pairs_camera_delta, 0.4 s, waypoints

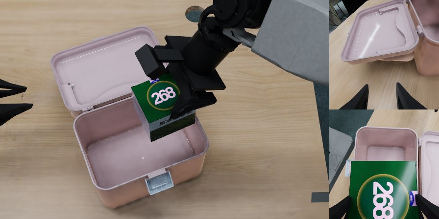R 2 -20 832, -51 59 62, -42 -81 42, 66. L -263 -21 950, 81 -15 57, 37 88 -29, 34. Camera 959, 0 -46 -89

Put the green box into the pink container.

R: position x=-26 y=+17 z=+21 rotation rx=-0.6 ry=+0.6 rz=+2.0 grip=-5 | L: position x=-7 y=-39 z=+17 rotation rx=-2.2 ry=+13.0 rz=-6.2 grip=-16
